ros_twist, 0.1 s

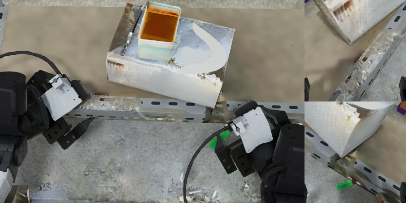R 405 -189 314, 84 28 -47, 47 -81 35, 98. L 435 147 296, 70 -49 -51, -68 -67 -29, 98. Camera -24 6 1119, 50 -2 -87, 7 -100 6

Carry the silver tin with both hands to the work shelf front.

right_twist: {linear: {x: 0.057, y: 0.024, z: -0.008}, angular: {x: -0.08, y: -0.22, z: 0.27}}
right_gripper: {position: 0.098}
left_twist: {linear: {x: 0.082, y: -0.028, z: -0.001}, angular: {x: 0.01, y: -0.28, z: -0.39}}
left_gripper: {position: 0.098}
